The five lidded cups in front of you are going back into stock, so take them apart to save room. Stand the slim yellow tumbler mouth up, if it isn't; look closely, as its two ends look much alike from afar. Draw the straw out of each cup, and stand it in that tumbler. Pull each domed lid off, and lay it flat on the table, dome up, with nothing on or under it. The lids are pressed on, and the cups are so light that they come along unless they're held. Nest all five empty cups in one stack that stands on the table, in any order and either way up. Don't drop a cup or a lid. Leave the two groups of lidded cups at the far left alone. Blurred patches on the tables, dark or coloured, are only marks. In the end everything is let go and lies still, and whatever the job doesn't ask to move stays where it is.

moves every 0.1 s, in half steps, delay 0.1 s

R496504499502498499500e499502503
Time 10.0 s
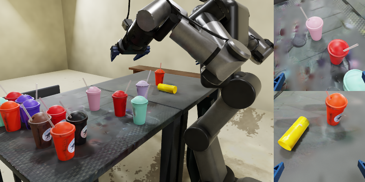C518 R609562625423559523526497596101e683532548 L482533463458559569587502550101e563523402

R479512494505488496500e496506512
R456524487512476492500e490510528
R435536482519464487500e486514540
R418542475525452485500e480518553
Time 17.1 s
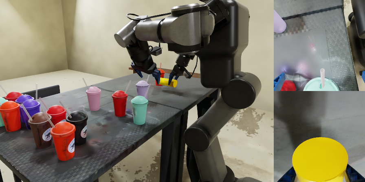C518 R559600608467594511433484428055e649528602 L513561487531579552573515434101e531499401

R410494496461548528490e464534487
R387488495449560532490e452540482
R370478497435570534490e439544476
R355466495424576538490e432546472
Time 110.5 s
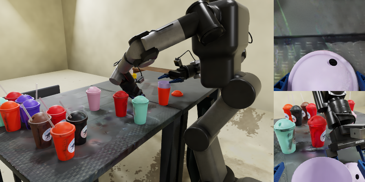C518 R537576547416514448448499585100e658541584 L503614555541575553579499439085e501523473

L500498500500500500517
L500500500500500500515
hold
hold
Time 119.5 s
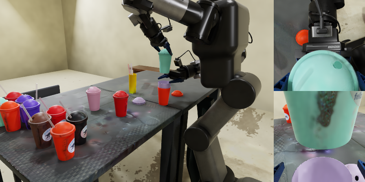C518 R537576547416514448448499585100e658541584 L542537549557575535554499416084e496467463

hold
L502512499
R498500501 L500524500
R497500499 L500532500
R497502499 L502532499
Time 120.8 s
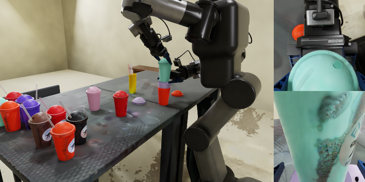C518 R536576547416514448447499585100e657541584 L542551549557574535554499416084e494474466

L500532500
L500532500
L500532500
L500530500
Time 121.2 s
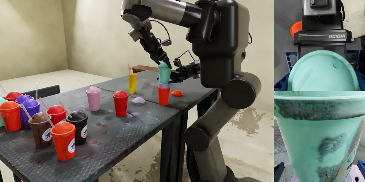C518 R536576547416514448447499585100e657541584 L542557549557574535554499416084e494477467

L500530500
L497530499
L499532498
L500532500
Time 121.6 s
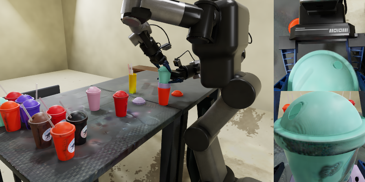C518 R536576547416514448448499585100e657541584 L542563549557574535554499416084e493480468

L500532500
L500532500
L499532498
L499530498
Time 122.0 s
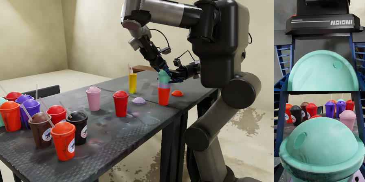C518 R536576547416514448448499585100e657541584 L542569549557574535554499416084e493483469

R500500500500500500460 L500518500
R500500500500500500460 L500506500
R500500500500500500460
R500498500500500500460
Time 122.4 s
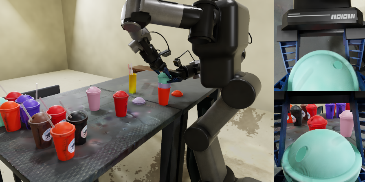C518 R536576547416514448447499585074e657541584 L542572549557574535554499416084e493485470

R500498500500500500460
R500500500500500500460
L500490500
L500478500
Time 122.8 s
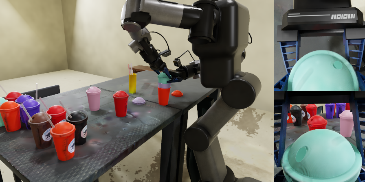C518 R536576547416514448447499585074e657541584 L542572549557574535554499416084e493484470

L500474500
R501508504 L501472504
R503510501 L501472502
R502506499500500500528 L500482500
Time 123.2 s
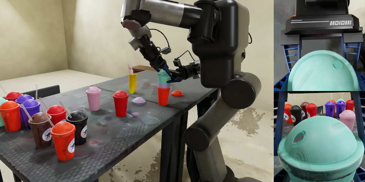C518 R536577547416514448447499585074e657541584 L542567549557575535554499416084e493482469

R500502500500500500528 L500492500
R500500500500500500524
R500498500500500500506
hold
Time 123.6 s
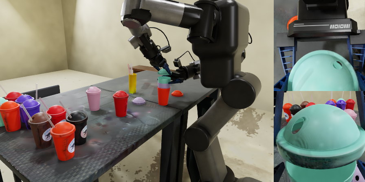C518 R536577547416514448448499585100e657541584 L542566549557574535554499416084e493481468

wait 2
R500482500 L495474497
R500464500 L489450493
R499458498 L486442496
R499460498 L487448494
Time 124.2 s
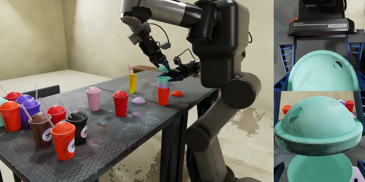C518 R536573547415514448448500585100e658539586 L541560548557574535554498416084e493478466

R501476497 L493472498
R501492497 L496490501
hold
hold
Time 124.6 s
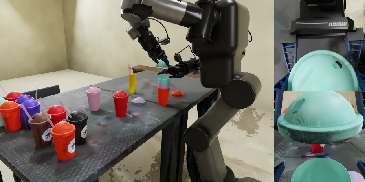C518 R536569547416514448448499585100e659537589 L539554547557574535554499416084e494475464

hold
L500500506502498499490e500502500
L500498525506492494490e499508503
L497496549512482485490e496518506
L490498571516474480490e495528510
L476502586518464477490e494538513
